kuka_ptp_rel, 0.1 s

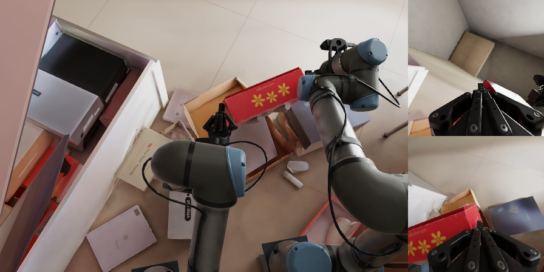R joints -103 -105 -102 -49 107 -5, 592 -423 521, 31 22 -93, -6 -97 -25, 0. L joints -110 -140 -124 90 94 -31, 544 -91 524, 95 -28 13, -30 -80 51, 0. Camera 52 63 1579, 35 -7 -93, -18 -98 0

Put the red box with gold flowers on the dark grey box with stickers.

R: PTP_REL {A1 -0.27, A2 -0.05, A3 -0.01, A4 -0.07, A5 -0.03, A6 -0.08}
R: GRIP(0.2)
L: PTP_REL {A1 -0.26, A2 -0.01, A3 0.14, A4 -0.35, A5 0.11, A6 -0.09}
